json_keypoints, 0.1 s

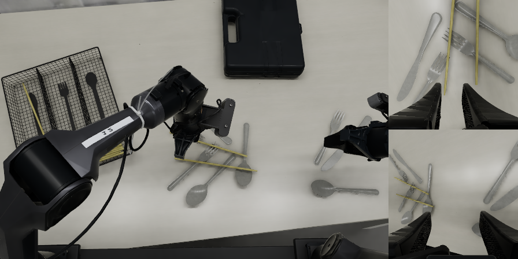R 234 -331 145, 24 49 -84, -5 -85 -52, 59. L 287 -14 101, 4 -7 -100, -96 27 -6, 25. Camera -2 0 849, 37 -3 -93, -3 -100 2
{"right": {"points": [205.1, -390.5, 245.2, 236.2, -297.5, 165.5, 232.4, -365.2, 124.4]}, "left": {"points": [282.3, -6.2, 220.5, 265.4, -8.3, 99.6, 308.9, -20.6, 102.2]}}

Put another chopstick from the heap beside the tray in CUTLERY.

{"right": {"points": [205.2, -390.4, 245.2, 236.5, -297.2, 165.7, 232.6, -365.1, 124.4]}, "left": {"points": [284.5, -24.6, 223.9, 267.7, -23.6, 102.9, 310.9, -38.4, 105.4]}}
